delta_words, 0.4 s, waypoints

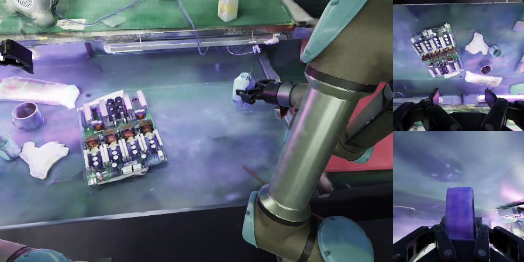R 172 698 720, -62 47 63, -72 -4 -69, 54. L -392 377 446, -3 87 49, -100 1 -7, 87. Camera 807, 0 80 60, 100 0 0

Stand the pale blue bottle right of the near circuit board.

R left 80 down 19 near 42 cw 5 close 40 L open 1
